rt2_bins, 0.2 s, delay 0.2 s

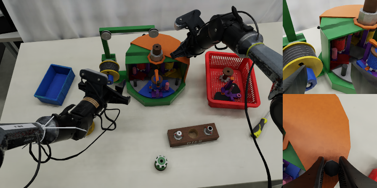R 482 -132 174, 44 24 -87, 48 -88 1, 17. L 377 103 155, 85 -36 -38, -37 -93 3, 53. Camera -6 8 716, 51 1 -86, -1 -100 -2

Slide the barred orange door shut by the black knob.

0 106 134 127 128 128 128 222 128 128 128 128 128 128 116
